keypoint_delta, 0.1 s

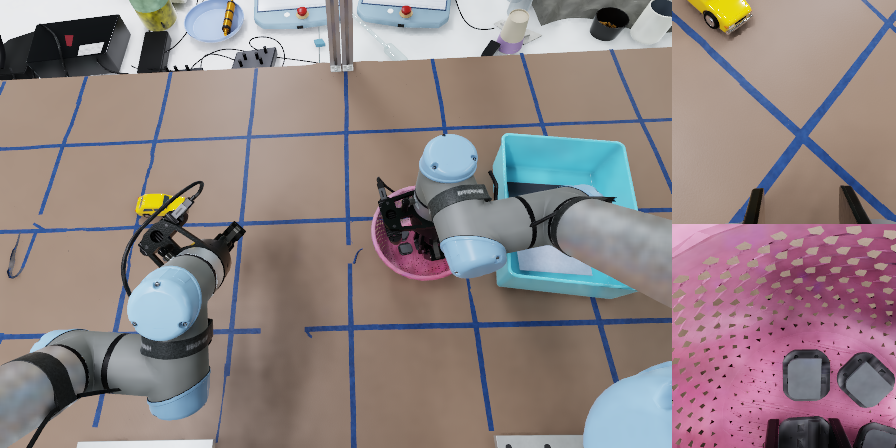R 142 781 314, 0 100 0, -20 0 98, 29. L -246 692 288, -9 79 60, 71 -37 60, 42. Camera 806, -4 91 42, 100 5 0

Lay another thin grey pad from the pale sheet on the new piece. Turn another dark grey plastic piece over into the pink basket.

R500505499494500528506500471 L478499514491517483501513471
